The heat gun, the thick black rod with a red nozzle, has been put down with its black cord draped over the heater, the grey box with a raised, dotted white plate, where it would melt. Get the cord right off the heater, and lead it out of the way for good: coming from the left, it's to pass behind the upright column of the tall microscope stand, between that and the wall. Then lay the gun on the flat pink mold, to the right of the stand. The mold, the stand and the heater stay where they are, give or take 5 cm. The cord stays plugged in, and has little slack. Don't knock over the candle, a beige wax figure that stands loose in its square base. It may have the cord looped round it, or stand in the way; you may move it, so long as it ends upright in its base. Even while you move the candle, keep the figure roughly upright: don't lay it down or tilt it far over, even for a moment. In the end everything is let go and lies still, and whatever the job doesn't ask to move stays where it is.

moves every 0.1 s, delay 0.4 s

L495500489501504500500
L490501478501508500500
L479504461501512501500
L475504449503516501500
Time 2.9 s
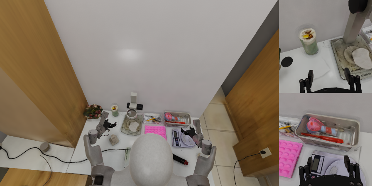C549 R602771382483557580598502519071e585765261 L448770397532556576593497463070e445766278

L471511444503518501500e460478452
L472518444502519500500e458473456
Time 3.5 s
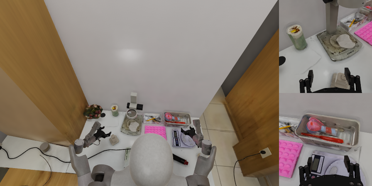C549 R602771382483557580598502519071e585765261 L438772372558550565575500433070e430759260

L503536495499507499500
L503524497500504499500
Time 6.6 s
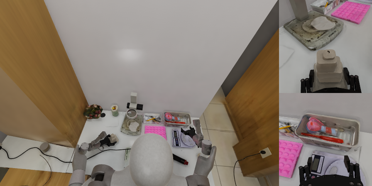C549 R602771382483557580598502519071e585765261 L451802372573547549556500417066e414750265

L501498501
hold
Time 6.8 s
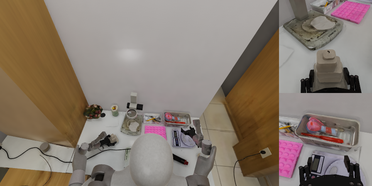C549 R602771382483557580598502519071e585765261 L451802372573547549555500417066e414750265

hold
hold
hold
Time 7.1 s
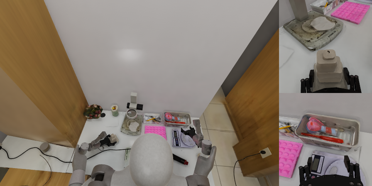C549 R602771382483557580598502519071e585765261 L451801372574547549555500417066e414750264

R497502494499497499500 L496496493
R495504489498494499500 L491491487
R492507479497488497500 L484488477
R490510472497485496500 L481485471
R489513467495483496500 L483490464e488475469
R487514465495482496500 L486494460e490473466
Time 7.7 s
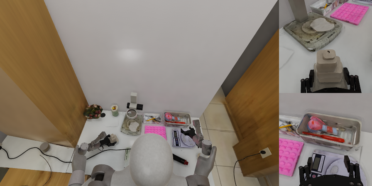C549 R600772380480558579597502523071e587764259 L450799370574546549555500417066e413749262

R489514465495482495500 L490501455
R488515464495481495500e536473473 L493503454
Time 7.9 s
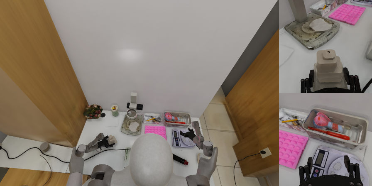C549 R597773375473560575594500534071e591762255 L446796365574546549555500417066e411745257

R488514464495481495500e539469475 L494504453
R489518462493481494500 L494504453499498500490
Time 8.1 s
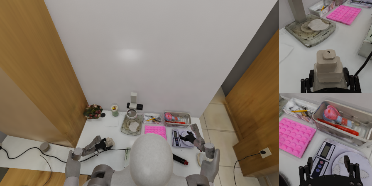C549 R594775368464563569589500546071e596760250 L444794357574546549555501417066e410741251

R486516463494481495500 L494506456e505475471
R486515464495482495500e527471487 L495509459e502474477
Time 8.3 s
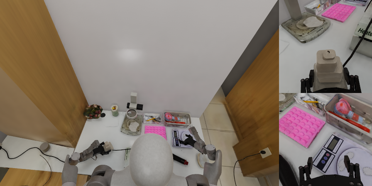C549 R591777361456565562581499558071e602755245 L443794348574546549555501416066e411737244

R484519466494483494500e529468489 L496516471
R484525466493483492500 L497520484
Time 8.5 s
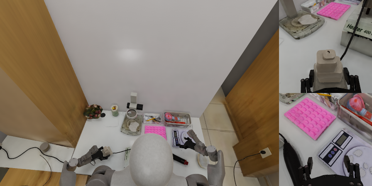C549 R588781354451570553572499569071e608750241 L441795339574546550555501417066e413733237

R483524474495487494500 L498520494
R484523482496491495500e518481503 L499518499e495502507
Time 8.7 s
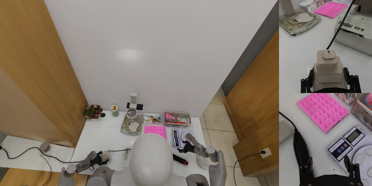C549 R585783347447572544563499578071e613745239 L441796331574546550556501417066e414730233

R488517489497494496500e519480505 L499514500e493499507
R493512490498495496500 L500511498
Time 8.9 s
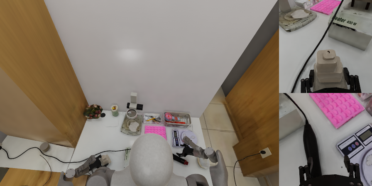C549 R582788340446577534553499585071e617740237 L440800327573546550556501417065e414729231

R496506495499498498500 L499506499
R498502498e504496501 L499503500
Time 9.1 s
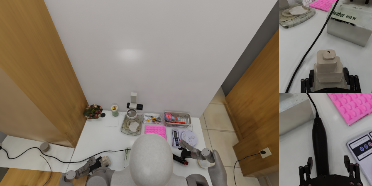C549 R578793337447579530548500588071e620737238 L440803327573546550556501417065e414729232

L499502499
L499502499
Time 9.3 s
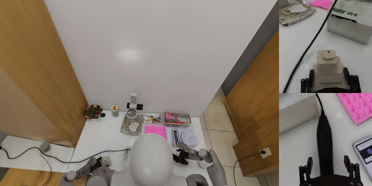C549 R577795335448581526545500589071e622734238 L440805327573546550556500417065e413729233

L499502499
L499502499
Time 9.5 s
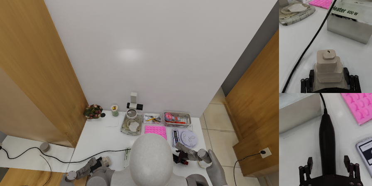C549 R576796335448582526545500589071e623733239 L440805327573546550556500417065e413730234

L499502499
L499502499
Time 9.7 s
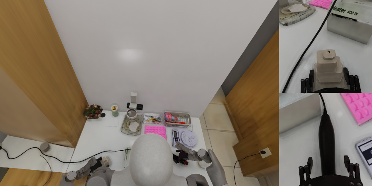C549 R576796335448582526545500590071e624733239 L440805327573546550556500417065e413730234

L499502499
L499501499
hold
L499501499
hold
L499501499499500501514
L499501499499500501506
L499501499500500500505
hold
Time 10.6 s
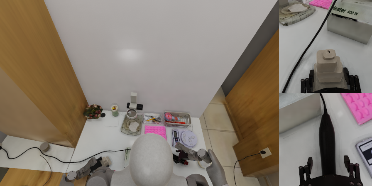C549 R576796335448582525544500590071e624733239 L440805327573546550556500417065e413730234

hold
hold
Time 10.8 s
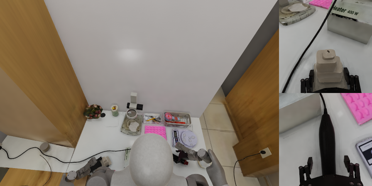C549 R576796335448582525544500590071e624733239 L440806327573547550556500417069e413730234

hold
R498505501 L495491496
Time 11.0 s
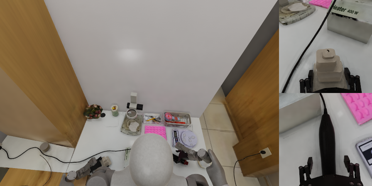C549 R576796335448582525544500590071e624733239 L440806327573547550556501417070e413730234

R496510502 L490482493
R494515504 L477468485
R492518506e501504508 L466461477
R492518506e501504509 L471455481e490456488
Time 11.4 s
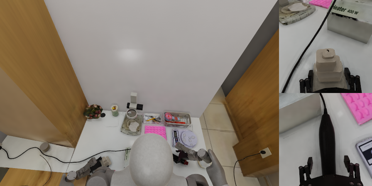C549 R576796335448582525544500590071e624733239 L439805326573547550557500418070e412728233

R495516505 L483450489e493457488
R497511504 L493461493
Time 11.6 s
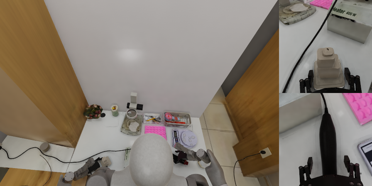C549 R575799335449582525544500590071e623734240 L435799323573546550557499418070e412724231

R497508504 L496473496
R498504503501500500460 L499486499
